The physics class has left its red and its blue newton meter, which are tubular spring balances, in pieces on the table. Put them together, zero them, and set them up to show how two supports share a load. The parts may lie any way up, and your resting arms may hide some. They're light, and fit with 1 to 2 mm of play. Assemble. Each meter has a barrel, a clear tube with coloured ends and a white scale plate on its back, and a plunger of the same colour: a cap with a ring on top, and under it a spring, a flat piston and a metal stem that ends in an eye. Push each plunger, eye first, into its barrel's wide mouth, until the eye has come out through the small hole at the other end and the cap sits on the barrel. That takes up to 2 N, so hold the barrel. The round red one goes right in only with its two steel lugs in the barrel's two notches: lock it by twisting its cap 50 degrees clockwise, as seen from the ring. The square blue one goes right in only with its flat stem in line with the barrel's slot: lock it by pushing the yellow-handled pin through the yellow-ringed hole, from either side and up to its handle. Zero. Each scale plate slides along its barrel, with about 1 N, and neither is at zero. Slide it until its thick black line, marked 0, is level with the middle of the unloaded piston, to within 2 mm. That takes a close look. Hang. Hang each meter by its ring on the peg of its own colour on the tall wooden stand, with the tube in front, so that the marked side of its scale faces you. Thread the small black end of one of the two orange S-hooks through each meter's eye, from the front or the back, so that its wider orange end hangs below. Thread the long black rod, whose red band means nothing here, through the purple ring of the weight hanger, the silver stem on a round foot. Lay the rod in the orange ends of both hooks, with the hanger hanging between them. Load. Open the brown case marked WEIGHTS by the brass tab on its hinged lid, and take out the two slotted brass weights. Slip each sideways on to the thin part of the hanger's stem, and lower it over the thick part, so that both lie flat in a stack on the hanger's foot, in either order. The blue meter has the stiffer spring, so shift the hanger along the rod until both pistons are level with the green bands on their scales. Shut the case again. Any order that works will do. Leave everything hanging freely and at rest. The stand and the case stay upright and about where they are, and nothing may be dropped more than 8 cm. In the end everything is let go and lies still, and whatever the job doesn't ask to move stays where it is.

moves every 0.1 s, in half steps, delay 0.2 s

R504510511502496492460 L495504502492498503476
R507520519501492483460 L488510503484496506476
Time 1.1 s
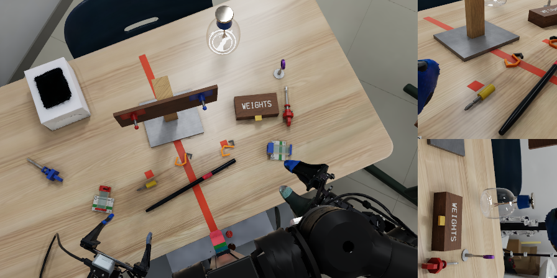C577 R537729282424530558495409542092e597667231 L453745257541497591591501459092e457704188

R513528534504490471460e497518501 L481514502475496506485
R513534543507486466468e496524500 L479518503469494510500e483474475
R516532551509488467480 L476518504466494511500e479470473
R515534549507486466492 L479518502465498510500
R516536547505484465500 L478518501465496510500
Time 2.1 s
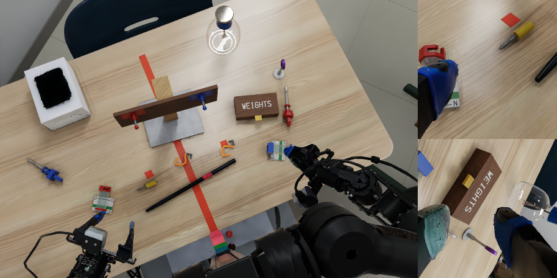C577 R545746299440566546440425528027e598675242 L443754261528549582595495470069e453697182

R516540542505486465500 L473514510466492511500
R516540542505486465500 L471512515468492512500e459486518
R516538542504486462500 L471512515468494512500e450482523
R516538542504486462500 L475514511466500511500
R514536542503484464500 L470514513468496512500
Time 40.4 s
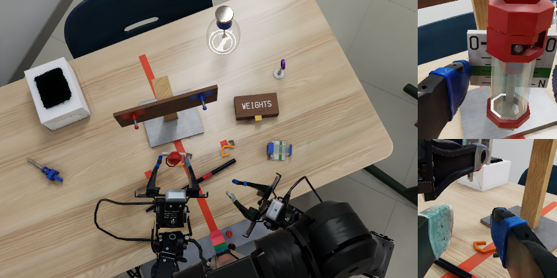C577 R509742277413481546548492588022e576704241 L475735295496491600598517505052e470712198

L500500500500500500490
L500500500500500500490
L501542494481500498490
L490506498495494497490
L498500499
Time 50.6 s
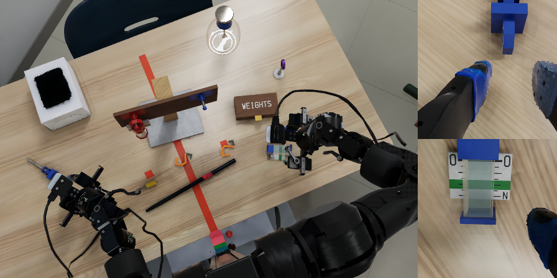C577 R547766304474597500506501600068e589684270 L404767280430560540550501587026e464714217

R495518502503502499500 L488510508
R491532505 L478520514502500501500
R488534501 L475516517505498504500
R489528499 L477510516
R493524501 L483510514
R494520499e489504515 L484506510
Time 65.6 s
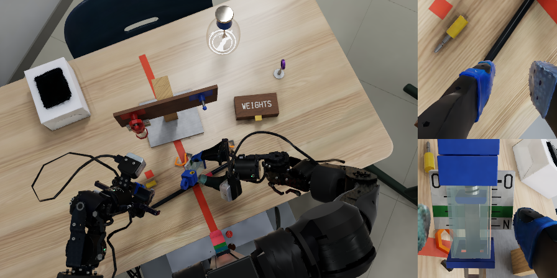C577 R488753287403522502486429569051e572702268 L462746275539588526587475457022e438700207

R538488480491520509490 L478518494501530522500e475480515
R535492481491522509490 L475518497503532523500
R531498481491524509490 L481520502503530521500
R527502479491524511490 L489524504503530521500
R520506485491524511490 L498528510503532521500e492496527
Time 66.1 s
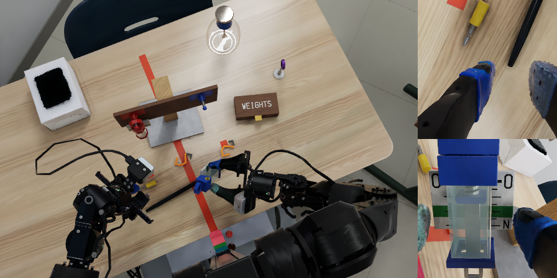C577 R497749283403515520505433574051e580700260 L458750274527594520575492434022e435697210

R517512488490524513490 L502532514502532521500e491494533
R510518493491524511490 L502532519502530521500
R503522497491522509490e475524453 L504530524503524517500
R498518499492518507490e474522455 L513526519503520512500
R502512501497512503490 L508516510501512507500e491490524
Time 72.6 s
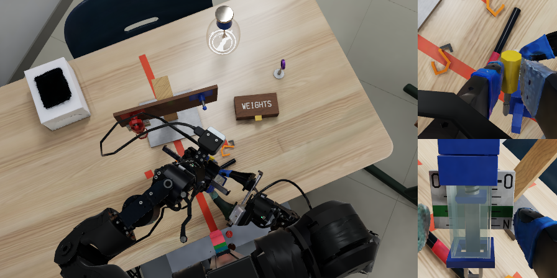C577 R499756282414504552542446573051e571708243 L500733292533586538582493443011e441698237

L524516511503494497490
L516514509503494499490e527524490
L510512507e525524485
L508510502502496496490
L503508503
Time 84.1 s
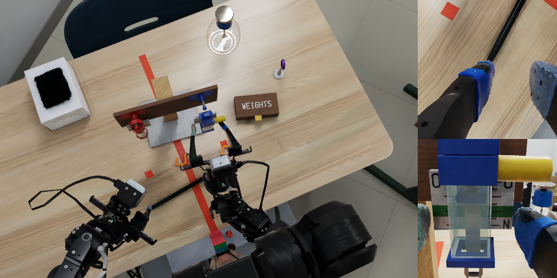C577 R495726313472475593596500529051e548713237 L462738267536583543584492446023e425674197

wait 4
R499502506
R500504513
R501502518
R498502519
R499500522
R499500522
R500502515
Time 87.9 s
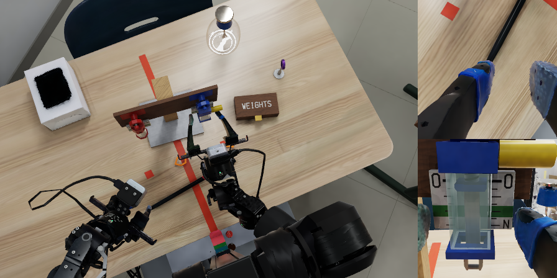C577 R493729320471475592596499530051e545714244 L462738267536583543584492446023e425674197

R500500500500500500511
hold
hold
hold
hold
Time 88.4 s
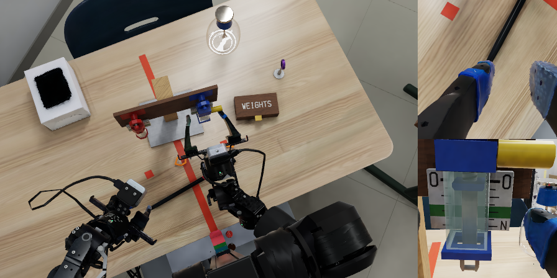C577 R493729320471475592596499530064e546714242 L462738267536583543584492446023e425674197

R506500477
R515500452
R519510439493498497500
R519518440487496494500
R519532458477492492506
R516544474470490488506
R515546483466490487500
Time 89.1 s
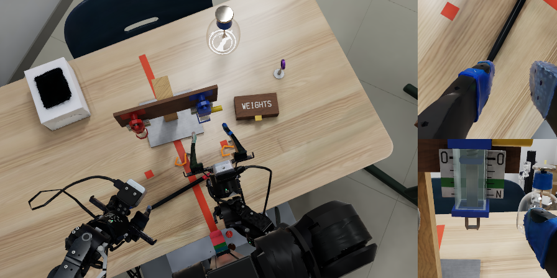C577 R497732309470482594595500530066e551713236 L462738267536583543584492446023e425674197

R513546482466490489500
R509544480466488489500
R507544481466488489500
R496544480466490489500e513494491
R486544478466490487500e502496490
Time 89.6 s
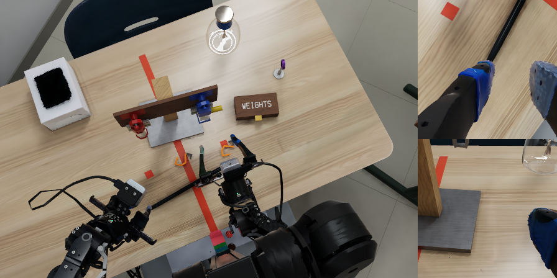C577 R502746305463518591593499538070e560710233 L462738267536583543584492446023e425674197

R479540479466492487500
R471534482469492486500
R458532481469490486500
R451530482469492486500
R450526484472492485500e459514512
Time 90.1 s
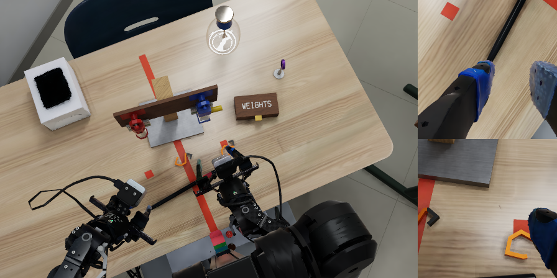C577 R498757300461547579590499544070e561710233 L462738267536583543584492446023e425674197

R454522485477492487500e460512510
R464520488480494491500
R479510497491496496500
R480508495493496497500
R480510491489496495500
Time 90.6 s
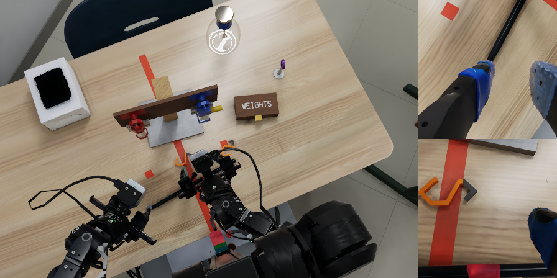C577 R489764297465567565588499548070e553713237 L462738267536583543584492446023e425674197

R477508492491496496500
R480506495494496495500
R483508494494496495500
R484506497493496497500
R485506495493496497500
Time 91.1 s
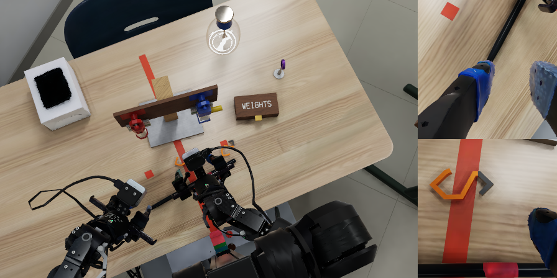C577 R485767295466574559587500550070e550714239 L462738267536583543584492446023e425674197

R486504496495496497500
R488502497
R494500499
R496498498
R496498500
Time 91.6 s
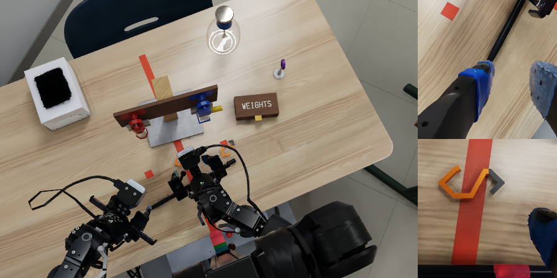C577 R484768294467577555586500551070e548714240 L462738267536583543584492446023e425674197

R496498500
R496498500
hold
hold
hold
hold
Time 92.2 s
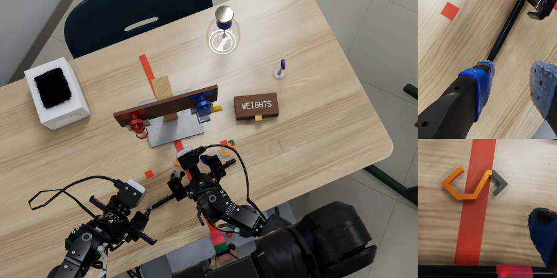C577 R483768294467577555586500551070e547714241 L462738267536583543584492446023e425674197

R493514510
R487524518
R488524521
R493520521
R495518515
R496516514e494500523
R497512512e497500525
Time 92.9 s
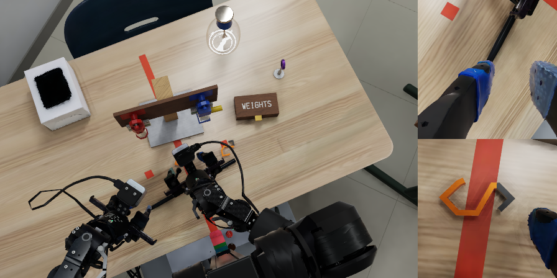C577 R481773297467577554585500552070e544714244 L462738267536583543584492446023e425674197

R495508511
R499512511
R498512510
R498510510
R496504505500500500472
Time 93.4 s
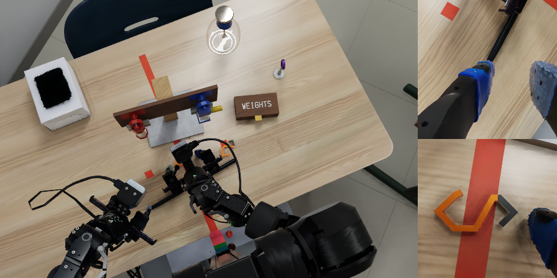C577 R479776299467577554585500552070e542714248 L462738267536583543584492446023e425674197

R501502503500500500472
R504502502500500500483
R503502499500500500488
R502500501499500502488
R502500501499502502488
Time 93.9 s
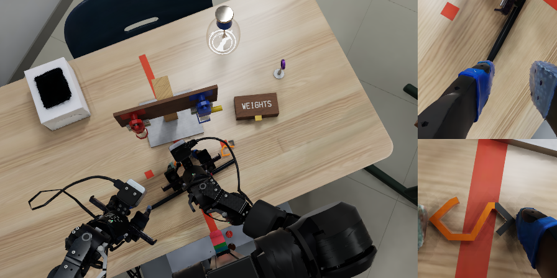C577 R478776300466577555585500553054e541714248 L462738267536583543584492446023e425674197

hold
hold
hold
hold
R503474499501500498490
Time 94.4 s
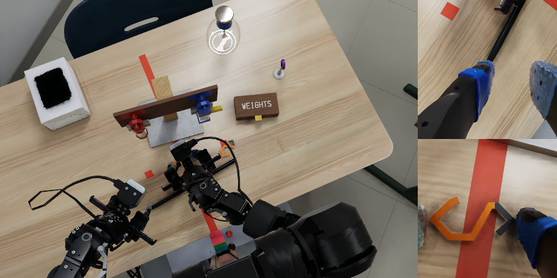C577 R478776300466576555585500553054e542714248 L462738267536583543584492446023e425674197

R502448496503498499490
R497440492517488506490
R497452483525478507490
R504474473528474506490
R501480474530474507490
R502486472530474507490
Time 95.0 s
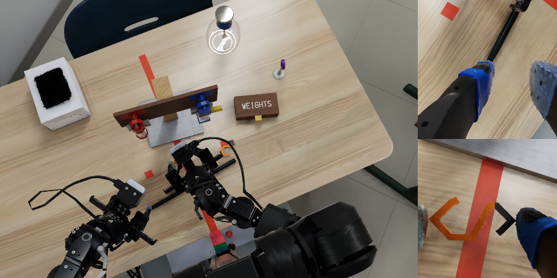C577 R479766299460569560581496559054e548714246 L462738267536583543584492446023e425674197

R502488472530472507490
R502488472528472506490 L510504507497504497494
R502488472528474506490 L519506515493508492494
R503490470529474504490 L529508529489510486500
R503492469529472504490 L536508541486512483500
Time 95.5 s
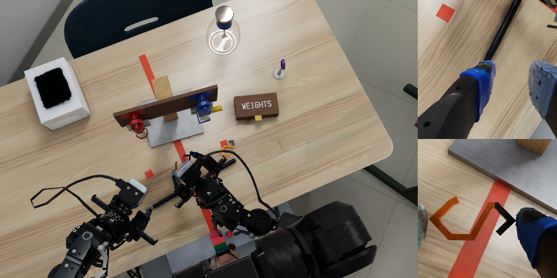C577 R479760294440546566566483573054e557713245 L464739267539583539582488443019e426678200

R503492470528472506490 L545508547485514480500
R503492470530474507490 L547506550486514478500
R503492470531474505490e509496495 L547506550486514478500
R504492473527476504490 L545506550485514480500
R507498485516486503490 L532502535492510488500
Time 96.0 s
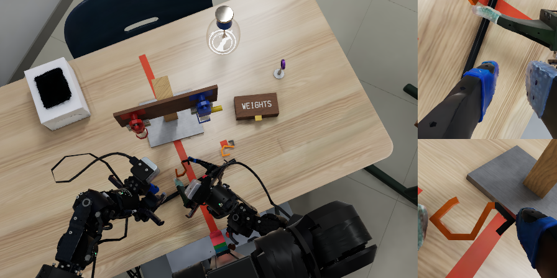C577 R479757289425526561552467579054e561712245 L472742274554581523572469438018e429689210

R504494486520484505490 L515498520500504496500
R502488481526478505490 L503500503
R503488479531476505490 L498504499
R501488478532474506490
R501490478529476504490
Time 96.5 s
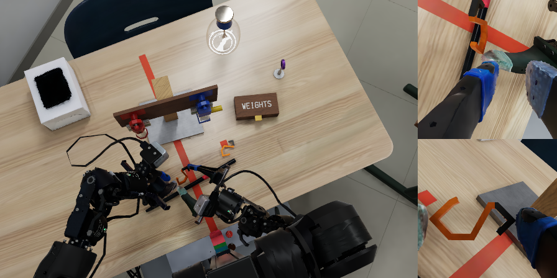C577 R480754284415511551541454579054e563711246 L477742280561578516566461436018e432694219

R501492483524480505490
R501492483520482505490e494502499
R500492485518484504490e493502497
R503492493518488504490
R501494483518484504490
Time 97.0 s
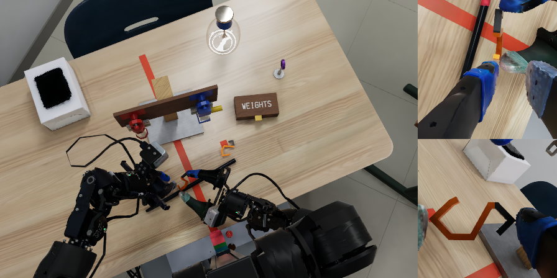C577 R481752279406497535530438573054e562712249 L477742280561578516566461436018e432694219

R500494491514488502490
R497496497508494502490
R497498497
R498500495
R497500497
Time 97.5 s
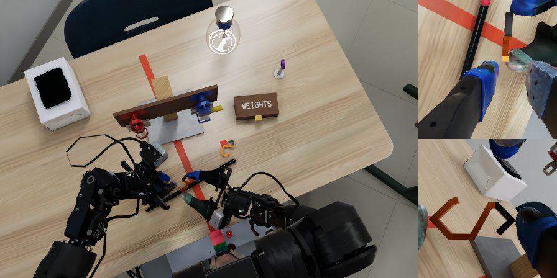C577 R482751278404492528526432569054e562712249 L477742280561578516566461436018e432694219

R497498497
R497500497
R497498497
hold
hold
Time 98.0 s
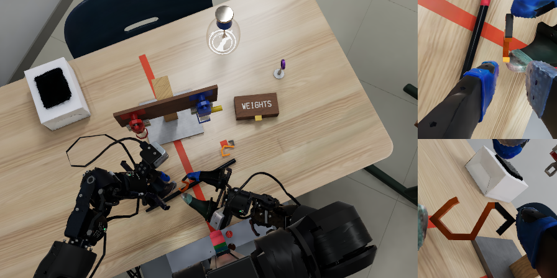C577 R482751277404492527525432569054e561712250 L477742280561578516566461436018e432694219

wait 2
L508510502
L516520503501500498500
L519520502
L517518501
L514516502
L514516502
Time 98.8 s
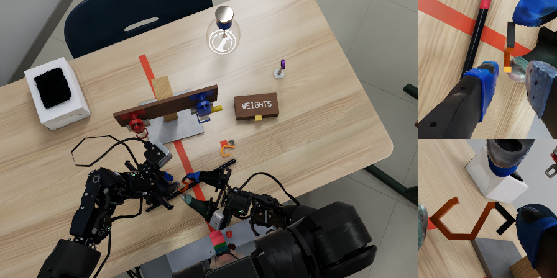C577 R482751277404491527525432569054e561712250 L479745280561578516566461436018e433696220

L511510501
L509508500
L508510502
L511514501
L511512501
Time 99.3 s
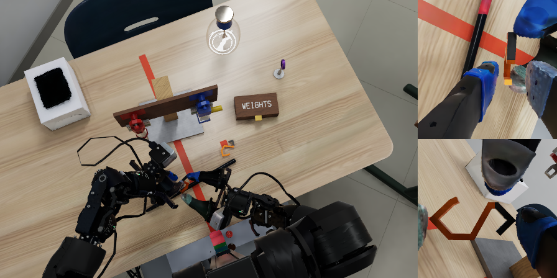C577 R482751277404491527525432569054e561712250 L481748281561578515566461436018e434697221

L507506499499500497482
L504504500499498497482e497494503
L503502499501498498492e495494502
hold
hold
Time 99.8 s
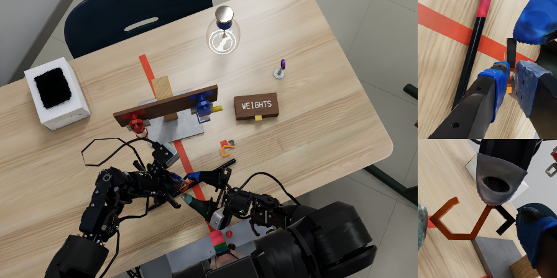C577 R482751277404492527525432569054e561712250 L483749281562577515565460436005e435698222

hold
hold
hold
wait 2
R500500500500500500514
R500500500500500500511
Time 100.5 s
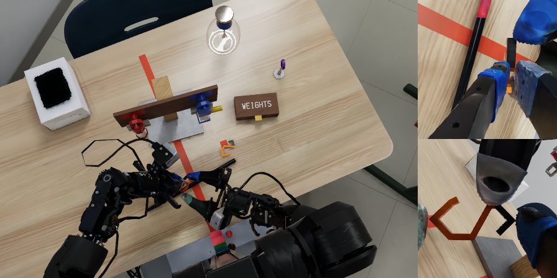C577 R482751277404492527525432569054e561712250 L483749281562577516566460436005e435697222

R500500500500500500507
R504504502
R504504502
R502504501
R527506495498500499500
R552506488496500500500
R546504495483500503500
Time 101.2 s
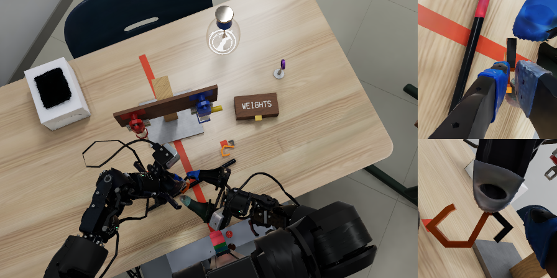C577 R481750277404490526526432569065e562712249 L483750281562577516565460436005e435697222

R525496507472500509500
R506486520467500514506 L494498504506494501496
R499482522467500515506 L490496508514488502496
R498482523467500515500 L483498508521480503496
R495480524467500515500 L482500505525476503496
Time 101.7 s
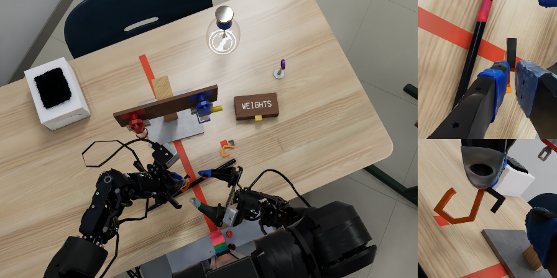C577 R488749277404489527529449581068e565711249 L483749282562576520567462436005e434697220

R495482524467500515500 L481500502525474503496
R497484525465500515500 L482500501525474503496
R499484526465500515500 L481500502526476501496
R497482525467498514500 L482502501526476501496
R497484525467498514500 L482502501525474503496
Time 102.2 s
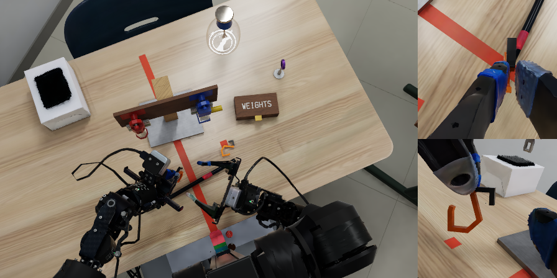C577 R486744282406485531533485593070e565711249 L478746286552567553582480446005e434696210

R497484525467500514500e497502492 L485500500525476503496
R498484523466500513500e498502490 L487500500526476501496
R500484524465502515500 L488502501526474501496
R499486517465498515500 L488504501526474501496
R498488519463498514500 L490504502524476500496
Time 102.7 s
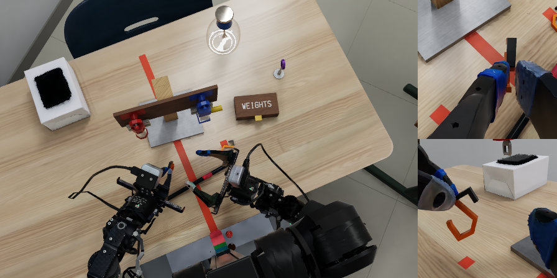C577 R486740288407484534532514594070e565711249 L473745289536553577592493462005e437697202

R498486519465500515500 L488504503523474502496
R498486519465500515500 L487500505526474501496
R497486516465498515500 L489502506527474499496
R497486516465498515500 L489504506526474501496
R499486517466498513500e510494516 L488502508526474501496
